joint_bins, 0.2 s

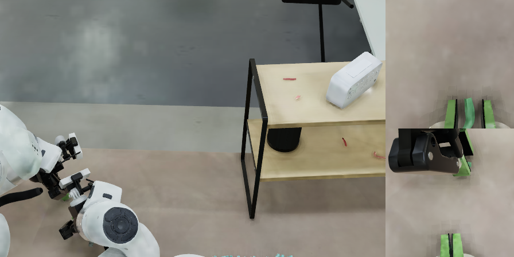R joints 77 53 -26 -81 23 172 7, 512 310 23, 52 46 -72, 67 -74 1, 4. L joints -25 15 26 -122 -37 139 91, 601 368 15, 15 -27 -95, -88 -48 0, 25. Camera -196 -6 1075, 70 3 -71, 4 -100 0

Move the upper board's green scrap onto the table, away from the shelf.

127 129 129 129 128 128 128 1 128 128 128 128 128 128 128 65
